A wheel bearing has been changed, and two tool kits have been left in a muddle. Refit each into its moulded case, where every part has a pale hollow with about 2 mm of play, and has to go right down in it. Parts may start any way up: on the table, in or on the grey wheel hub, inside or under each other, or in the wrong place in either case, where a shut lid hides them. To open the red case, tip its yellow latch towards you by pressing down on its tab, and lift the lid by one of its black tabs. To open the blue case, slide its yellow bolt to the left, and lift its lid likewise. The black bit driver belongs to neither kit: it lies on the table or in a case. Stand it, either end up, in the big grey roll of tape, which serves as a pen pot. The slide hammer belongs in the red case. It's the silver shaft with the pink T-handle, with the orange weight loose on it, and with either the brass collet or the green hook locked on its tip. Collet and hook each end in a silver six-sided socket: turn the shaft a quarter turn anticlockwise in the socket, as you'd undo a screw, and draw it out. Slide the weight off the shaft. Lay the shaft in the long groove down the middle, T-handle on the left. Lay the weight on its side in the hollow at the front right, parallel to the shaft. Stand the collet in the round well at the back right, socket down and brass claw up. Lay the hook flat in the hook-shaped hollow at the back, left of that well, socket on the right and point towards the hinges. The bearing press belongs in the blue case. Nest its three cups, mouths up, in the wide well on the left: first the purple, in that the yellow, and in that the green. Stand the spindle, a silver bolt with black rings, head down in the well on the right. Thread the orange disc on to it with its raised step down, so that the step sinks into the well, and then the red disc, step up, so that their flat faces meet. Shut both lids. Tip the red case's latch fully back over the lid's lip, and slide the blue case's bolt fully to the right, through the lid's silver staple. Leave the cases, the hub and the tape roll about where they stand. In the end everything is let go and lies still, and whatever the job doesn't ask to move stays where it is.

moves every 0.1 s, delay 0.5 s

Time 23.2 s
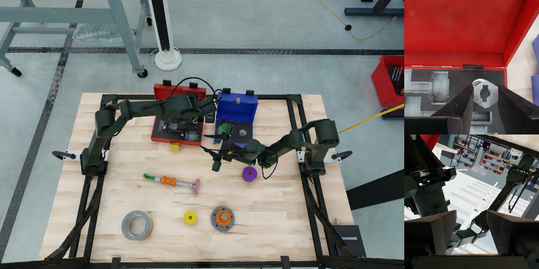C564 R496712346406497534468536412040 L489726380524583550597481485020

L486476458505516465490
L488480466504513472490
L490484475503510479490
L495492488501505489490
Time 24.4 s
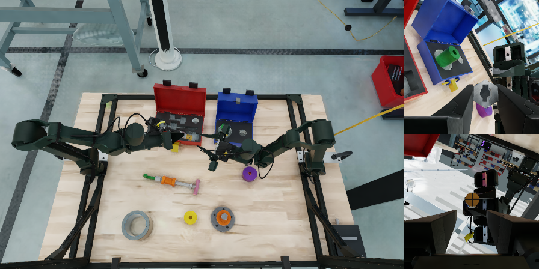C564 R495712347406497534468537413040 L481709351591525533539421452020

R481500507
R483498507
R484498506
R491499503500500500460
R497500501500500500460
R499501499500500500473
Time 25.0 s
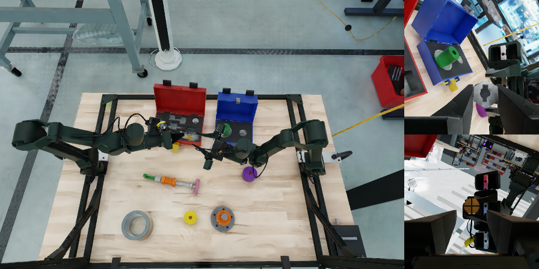C564 R488713349406496535466537414040 L481709351591525533539421452020

R500500500500500500478
R500500500500500500478
R499500500500500500478
hold
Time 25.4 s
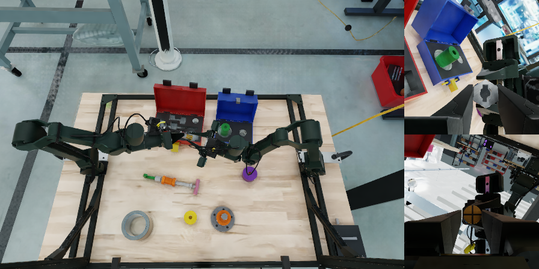C564 R485713350406496535466537414022 L481709351591525533539421452020

L500500500500500500517
L499500499500500500517
L499499499500500500514
hold
R508502501505501495490 L489498497
R515505502510502490490 L479495493
R510509511520504477490 L477497492
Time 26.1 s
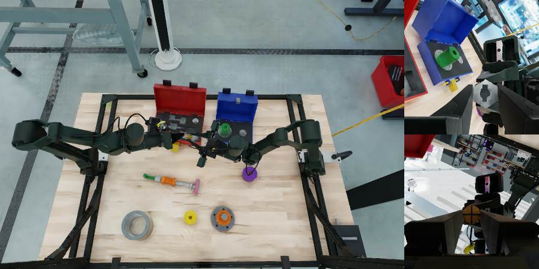C564 R485713351406496535466537414022 L481708351591525533539421452034

R503511520529505466490 L480497493
R500511525532502460490 L489498497
R501511526531499460490 L496500499
R501510526529496460490
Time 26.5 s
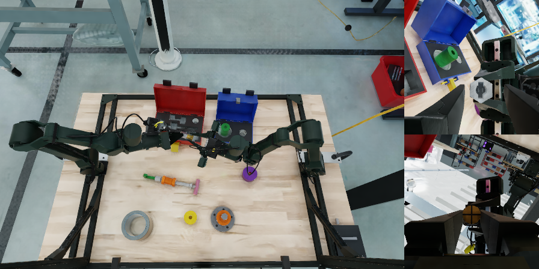C564 R488714351407502536470549418022 L476707349591524533538421452035

R501510526528494459490
R501510525527490458490
R501510526525488458490
R502512526522485458490
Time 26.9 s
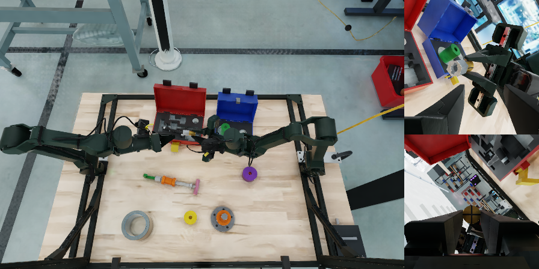C564 R489719361416533543507585448022 L472706348591525533539421452035

R502511526519483457490
R502511525516480457490
R502511525514478457490
R502511525510477459490
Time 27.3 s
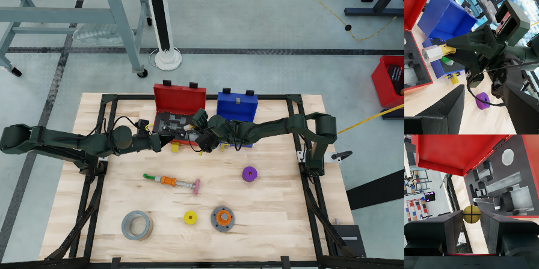C564 R489723371435560548561578486022 L472706348591525533539421452035

R503511524507477461490
R502514515504484475490
R501517507502492488490
R500512502500498496490
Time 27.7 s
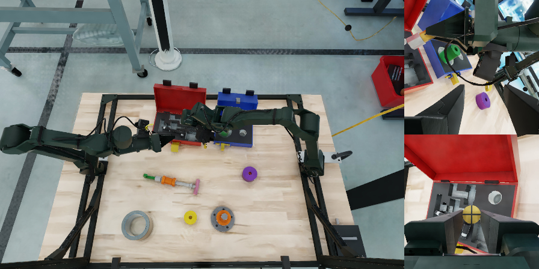C564 R490728381463580547593530522022 L472706348591525533539421452035

R499503501
hold
hold
hold
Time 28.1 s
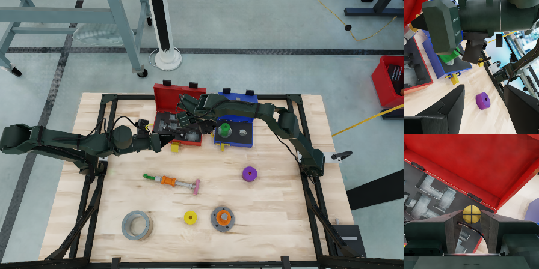C564 R491733387479587545591501541022 L472706348591525533539421452035

hold
hold
hold
R501502500500500501490
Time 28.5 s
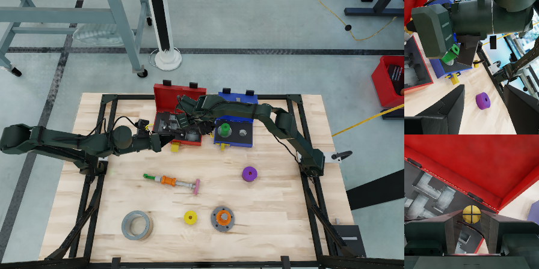C564 R491733387480587545591500541022 L472706348591525533539421452035

R500502500
R500503499500500502490
R499501500500500503490
R500503500
R500505500
R499505500
R499505500
